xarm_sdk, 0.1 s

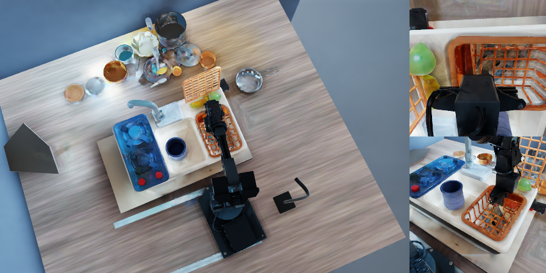R 262 -69 63, 7 -2 -100, -99 8 -7, 15. Camera -27 76 1131, 23 -9 -97, -41 -91 -1
arm.set_servo_cartesian([261.6, -69.1, 63.0, -176.0, -0.7, -94.5])
arm.set_gripper_position(222)

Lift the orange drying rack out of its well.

arm.set_gripper_position(0)
